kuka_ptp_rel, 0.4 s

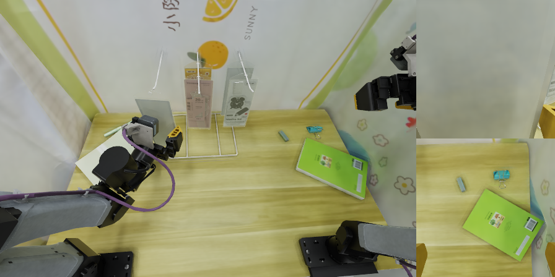R joints -13 77 98 -84 -5 -10, 273 -379 313, 46 -1 -89, -3 -100 0, 93. L joints -34 83 16 68 -11 0, 327 144 192, 92 -40 3, -40 -92 0, 82. Camera -13 54 620, 56 -7 -83, -7 -100 3

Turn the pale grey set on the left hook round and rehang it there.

R: PTP_REL {A1 2.90, A2 -7.83, A3 -9.81, A4 6.56, A5 -7.44, A6 -1.26}
L: PTP_REL {A1 0.32, A2 -6.88, A3 -4.52, A4 -2.55, A5 11.46, A6 0.11}
L: GRIP(66.2)
